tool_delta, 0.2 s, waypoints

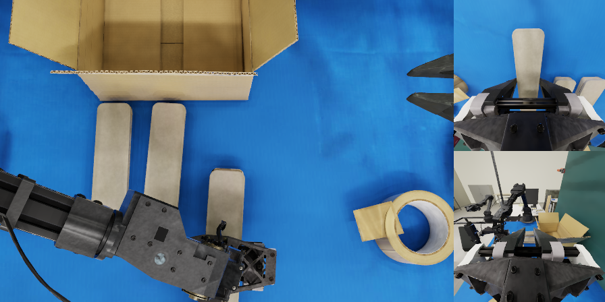R 189 360 142, -100 0 5, 5 0 100, 16. L 5 630 -27, 8 100 -2, -100 8 6, 54. Camera 681, 2 98 21, 100 -2 0

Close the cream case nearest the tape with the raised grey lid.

R501500500500500500501 L498502514497500499488
